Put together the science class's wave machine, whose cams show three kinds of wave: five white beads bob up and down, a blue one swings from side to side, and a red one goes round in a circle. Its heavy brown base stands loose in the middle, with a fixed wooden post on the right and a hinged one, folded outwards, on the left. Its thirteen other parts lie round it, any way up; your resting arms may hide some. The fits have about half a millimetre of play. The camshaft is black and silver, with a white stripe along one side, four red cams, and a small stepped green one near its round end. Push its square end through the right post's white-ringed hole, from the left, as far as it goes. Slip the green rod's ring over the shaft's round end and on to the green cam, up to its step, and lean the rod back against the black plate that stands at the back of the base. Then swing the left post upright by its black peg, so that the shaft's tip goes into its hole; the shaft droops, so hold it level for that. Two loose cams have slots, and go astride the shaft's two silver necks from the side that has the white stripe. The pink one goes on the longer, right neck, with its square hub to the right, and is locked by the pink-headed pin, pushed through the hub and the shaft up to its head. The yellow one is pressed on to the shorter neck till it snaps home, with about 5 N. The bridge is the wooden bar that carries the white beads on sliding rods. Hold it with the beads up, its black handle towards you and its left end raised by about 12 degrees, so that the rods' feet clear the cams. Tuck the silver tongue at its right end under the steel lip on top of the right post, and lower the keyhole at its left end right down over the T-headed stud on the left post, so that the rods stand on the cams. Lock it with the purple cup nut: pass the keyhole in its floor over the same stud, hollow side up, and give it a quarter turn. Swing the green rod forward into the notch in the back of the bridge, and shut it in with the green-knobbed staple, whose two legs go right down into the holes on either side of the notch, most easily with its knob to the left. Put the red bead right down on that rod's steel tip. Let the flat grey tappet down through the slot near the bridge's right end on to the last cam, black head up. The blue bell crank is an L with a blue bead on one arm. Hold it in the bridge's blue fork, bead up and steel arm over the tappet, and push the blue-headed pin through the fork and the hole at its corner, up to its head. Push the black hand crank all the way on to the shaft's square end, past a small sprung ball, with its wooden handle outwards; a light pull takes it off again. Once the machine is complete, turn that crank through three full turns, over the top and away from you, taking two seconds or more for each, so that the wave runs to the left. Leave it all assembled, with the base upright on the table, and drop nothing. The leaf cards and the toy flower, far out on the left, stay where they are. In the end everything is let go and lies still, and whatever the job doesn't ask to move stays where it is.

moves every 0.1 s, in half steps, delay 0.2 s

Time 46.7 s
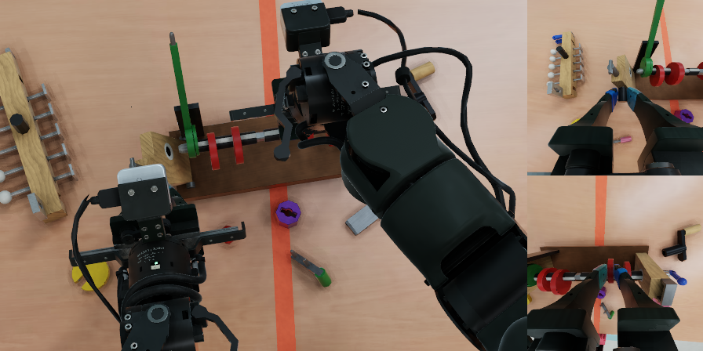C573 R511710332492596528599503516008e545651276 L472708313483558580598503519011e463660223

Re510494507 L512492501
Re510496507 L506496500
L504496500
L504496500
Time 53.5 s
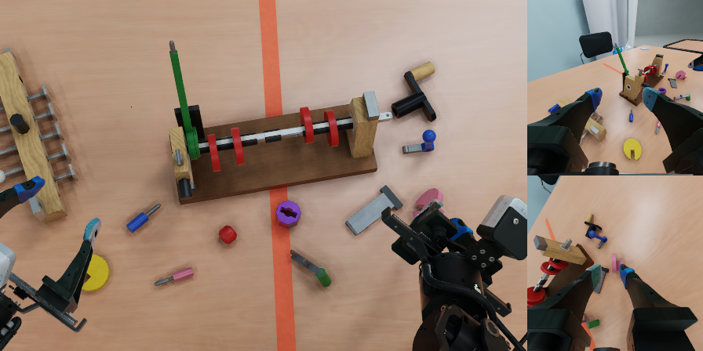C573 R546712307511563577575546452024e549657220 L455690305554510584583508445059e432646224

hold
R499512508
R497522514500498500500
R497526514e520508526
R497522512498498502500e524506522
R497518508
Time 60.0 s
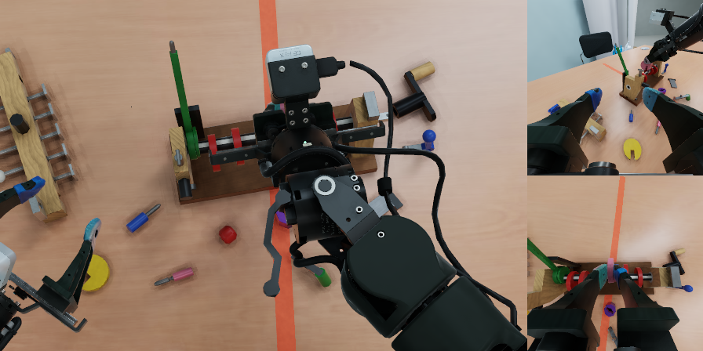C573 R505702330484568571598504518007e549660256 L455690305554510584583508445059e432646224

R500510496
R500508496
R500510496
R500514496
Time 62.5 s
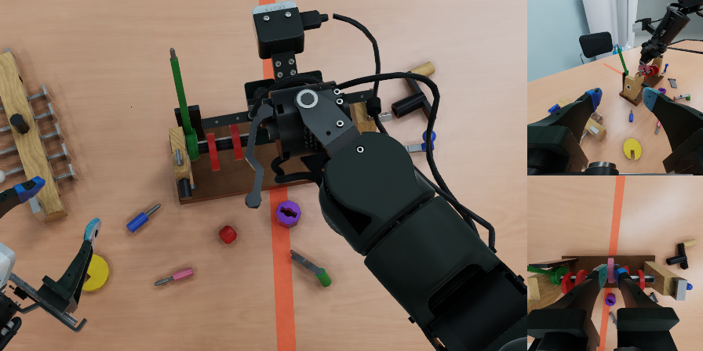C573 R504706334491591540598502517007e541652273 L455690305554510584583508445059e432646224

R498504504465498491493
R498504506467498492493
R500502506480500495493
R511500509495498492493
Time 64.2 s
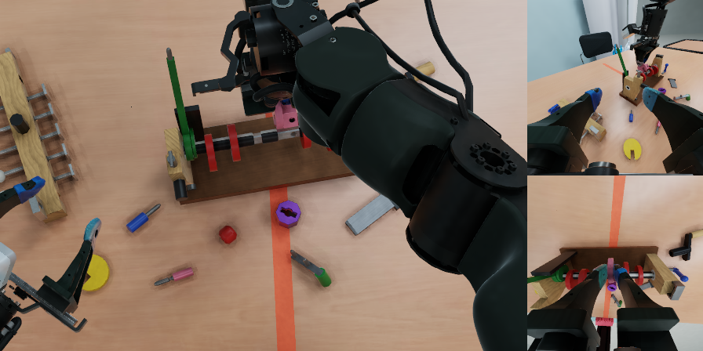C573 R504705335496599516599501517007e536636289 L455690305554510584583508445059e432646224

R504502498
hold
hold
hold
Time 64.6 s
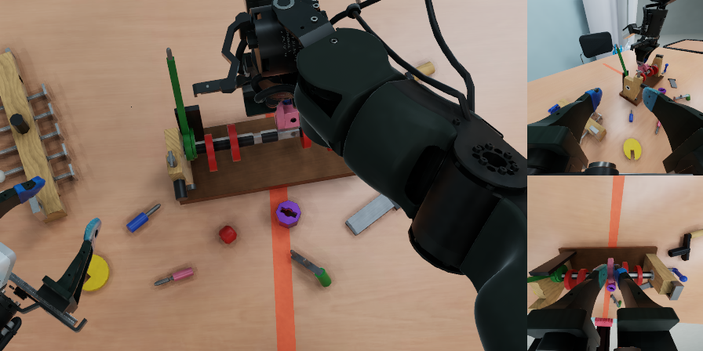C573 R504706335497599516599501517007e536637288 L455690305554510584583508445059e432646224

hold
R500502498502502500493
R500502496504502500493
R498502496
R498502498
R500502498
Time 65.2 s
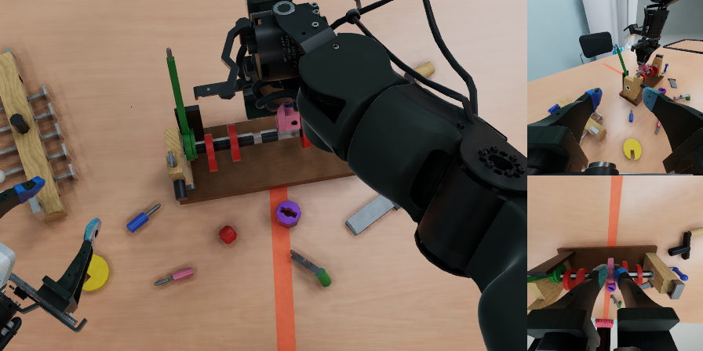C573 R504706334497599517599500516007e538638288 L455690305554510584583508445059e432646224

R500504498
R500506496
R500508496
R500510494
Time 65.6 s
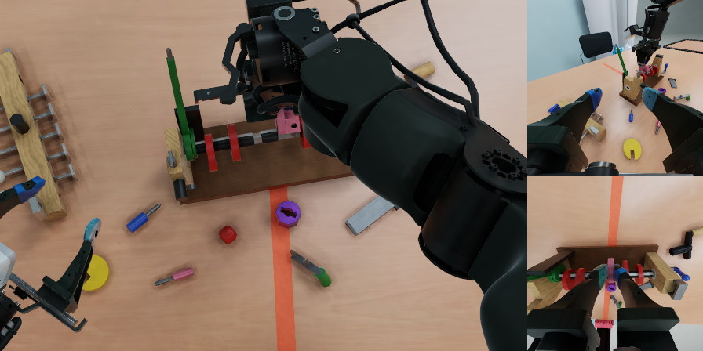C573 R504707333497598517599501516007e538638288 L455690305554510584583508445059e432646224

R502508494
R502508494
R502508494
R502508494
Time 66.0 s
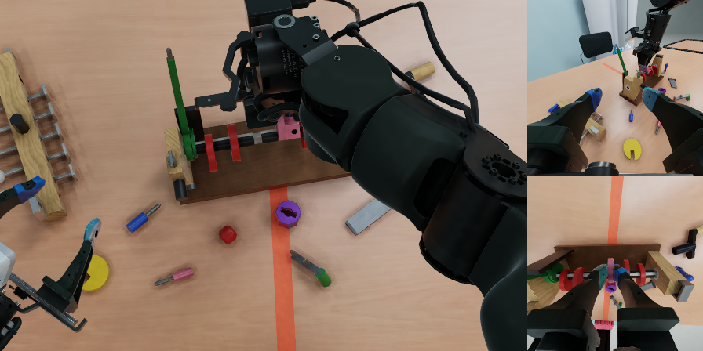C573 R504708332497598517599501516007e539639287 L455690305554510584583508445059e432646224

R502508494
R502506494
R503506492
R502506494
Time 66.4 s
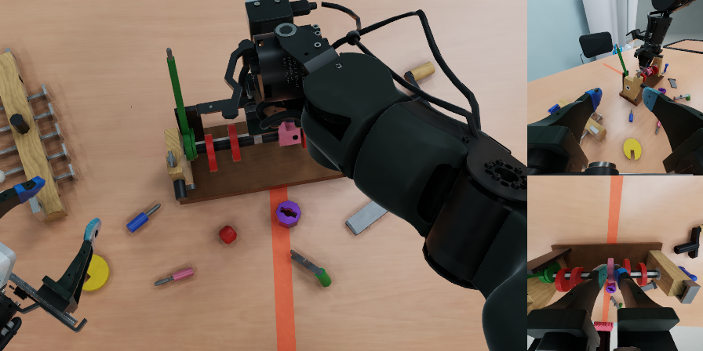C573 R504710331497598518599501516007e539640287 L455690305554510584583508445059e432646224

R502504494
R500504494
R502506494
R502506494
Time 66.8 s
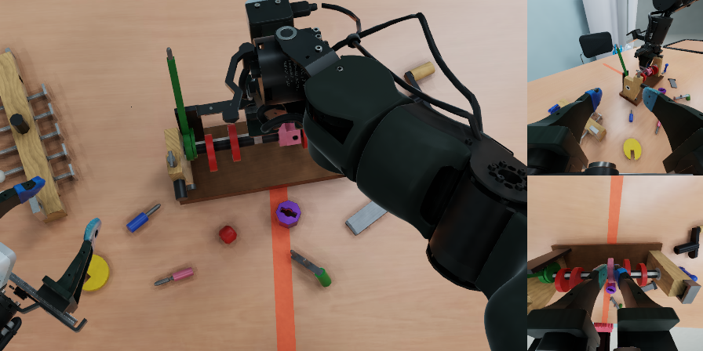C573 R504710331496598518599501516007e540640286 L455690305554510584583508445059e432646224

R500504494
R500504496
R500504496
R502504496498500500514 L524524524490504503469
R502504498500500500508 L551550546480508505469
R502502498 L564556559477510506465
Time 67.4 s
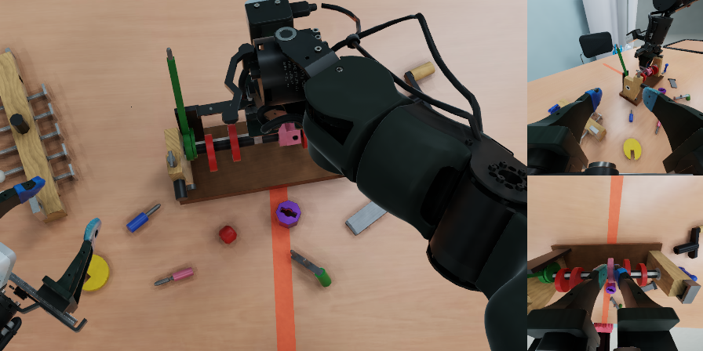C573 R504710331497598519599500516009e540641286 L456692307554514583583508445047e434648226

L558556560477508508480
R500478500 L552554562479508509479
R500460498 L554554560479508509487
R493458487504486506500 L531532536488504505500e512506551
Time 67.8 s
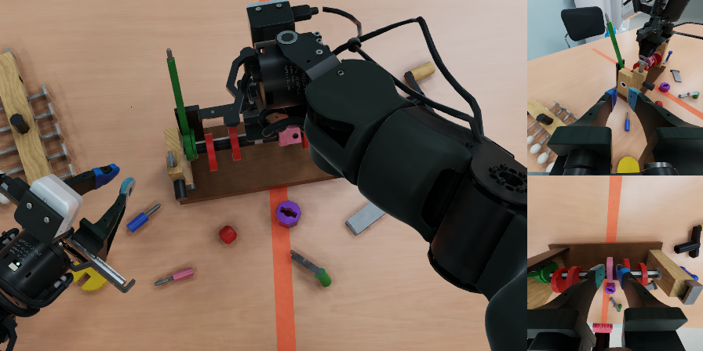C573 R505710330497598517599500516015e542641286 L468704318558529576579502439003e439653236

R483460481509472513500 L509508513e494496522
R474476468515458517500e554524476 L492504499
R469492456517446521500e549532465 L492502499
R462500445512444525506 L496500502
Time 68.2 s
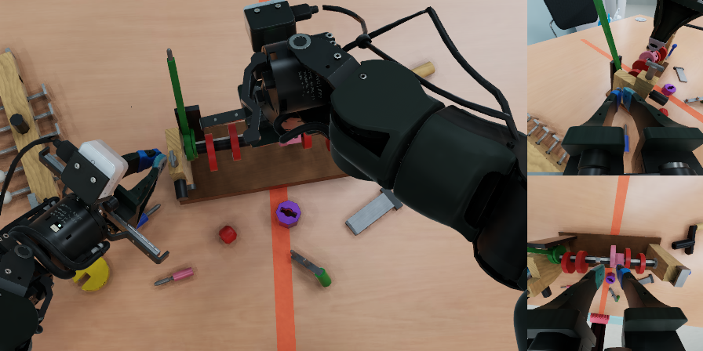C573 R504704326490597521595503532015e551642285 L473708322560535572577500436000e442655243

R467496454514446523506 L496500502
R467498458518444523505 L496500502
R467504452516444523500
R470510450517446521500e522516470 Le489492507
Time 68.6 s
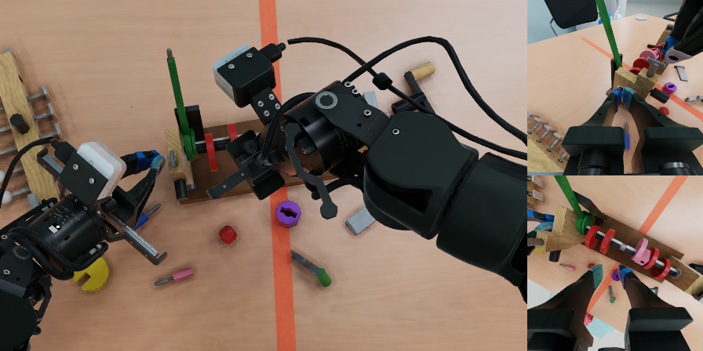C573 R498705316465592520573513567021e559647279 L473708322559535572577500437000e441655243

R471512454517446521500e516518469 Le489492507
R470518450514446525500
R473522456514448523500
R477530454515446519506
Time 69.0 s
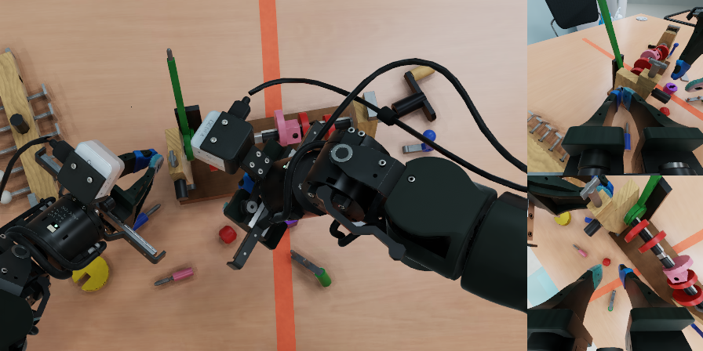C573 R493708305445583512539513591022e563649274 L473708322559535573577500437000e440654244

R476532450515446519506e483516487
R471532452513446521500e473518488
R468530450508448523500
R484518475507470513500
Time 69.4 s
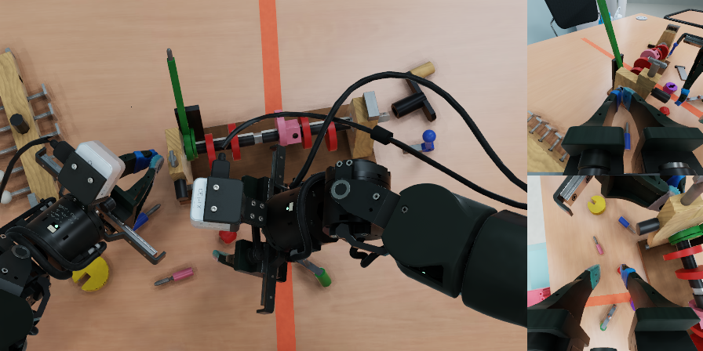C573 R488716295433574495499506600027e561651273 L473708322559535572577500437000e440654244

R498504498502492502500
R495490512
R495490512
R495490510
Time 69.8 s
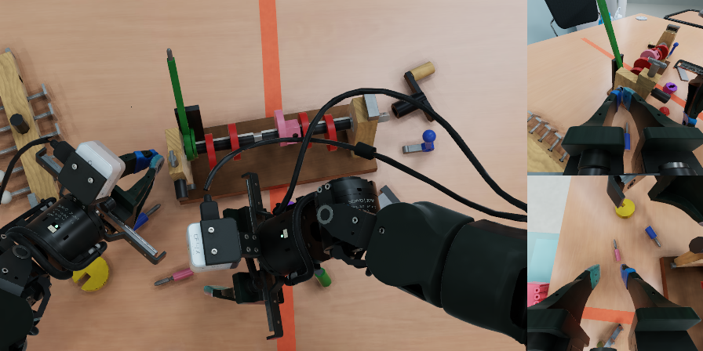C573 R487719291431571487485504599027e558652273 L473708322559535573577500437000e440654244

R495490510
R495492508
R498496504
hold
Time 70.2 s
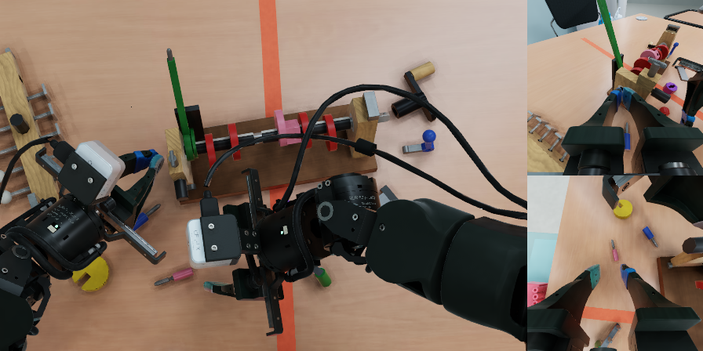C573 R487718292431571488485503599027e558652273 L473708322559535573577500437000e440654244

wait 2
L506496502502498500500
L512494505
L514496503
L512502497
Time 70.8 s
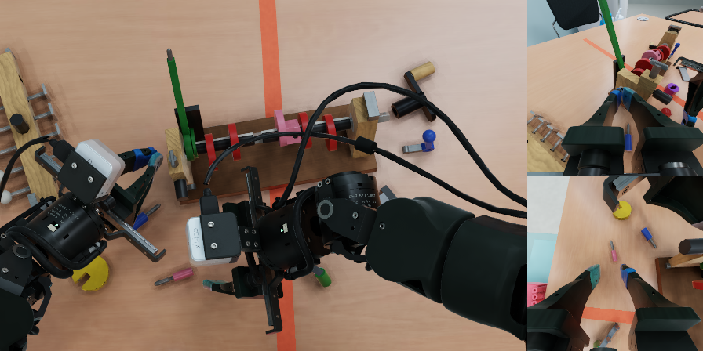C573 R487718292430571488485503599027e558652273 L473707323558534574578502437000e440654244

L514504497
L518504495
L518504495
L514502495
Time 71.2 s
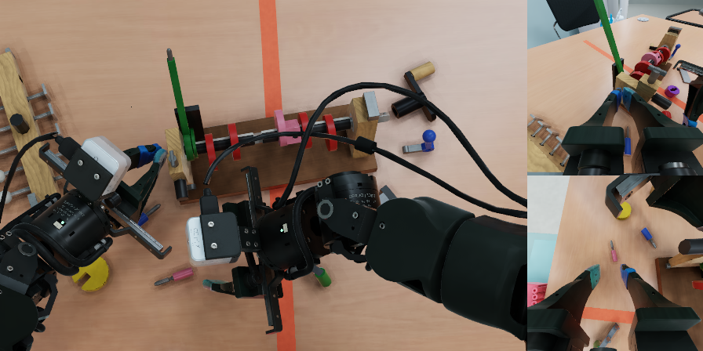C573 R487718292430571488485503599027e558652273 L474707324558535574578502438000e440654244

L514502495
L512502495
L512502495
L512502495
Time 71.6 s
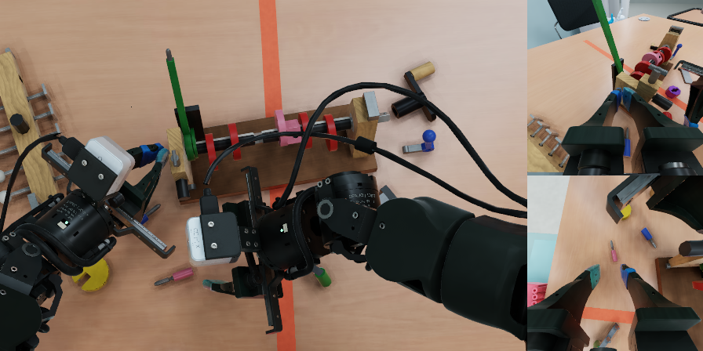C573 R487718292430571488485503599027e558652273 L474707324557535575579503438000e441655244

L512502495
L508502495
L506502496
L500500500500500500500
hold
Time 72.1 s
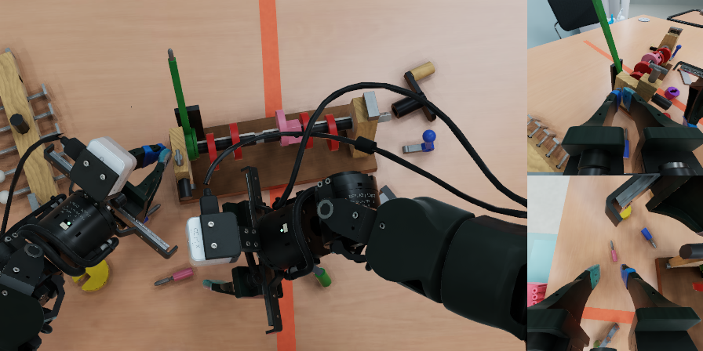C573 R487718292430571488485503599027e557652273 L475707324557534575579502439000e441655244

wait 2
R494502502498500502500
R488504503496500504500
R488506503496500504500
R492508503496500502500
R494514502494500502500
R494512502494500502500e478508492
